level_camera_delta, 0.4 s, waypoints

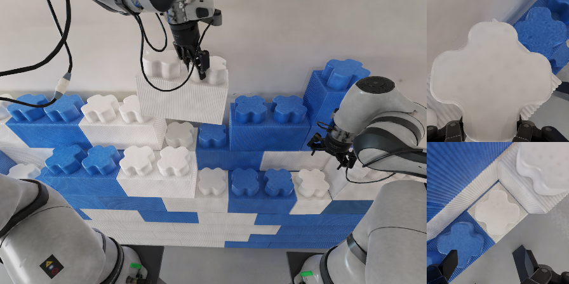R 395 605 446, 11 99 13, 73 0 -68, 89. L -61 351 621, 14 98 12, 68 -1 -73, 57. Camera 1603, -1 74 67, 100 2 0

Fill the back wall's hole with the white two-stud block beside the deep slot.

R500500500500500500501 L503506496497500497459
